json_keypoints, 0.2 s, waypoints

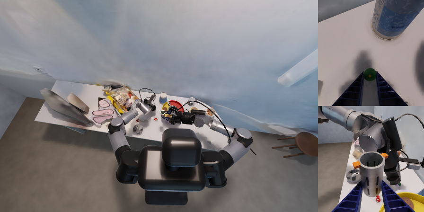R 361 39 273, 23 93 -29, 97 -24 1, 35. L 532 138 47, 43 -24 -87, -49 -87 0, 24. Camera -1 53 1270, 40 2 -92, 2 -100 -1
{"right": {"points": [333.4, -72.9, 307.2, 334.4, 45.2, 272.7, 387.7, 32.2, 273.1]}, "left": {"points": [480.1, 166.8, 151.3, 521.0, 118.8, 46.9, 542.7, 157.0, 47.0]}}

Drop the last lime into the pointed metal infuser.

{"right": {"points": [333.4, -72.9, 307.3, 351.2, 41.1, 272.9, 370.7, 36.3, 273.0]}, "left": {"points": [457.4, 162.3, 204.5, 503.2, 122.6, 100.4, 513.8, 139.6, 100.5]}}
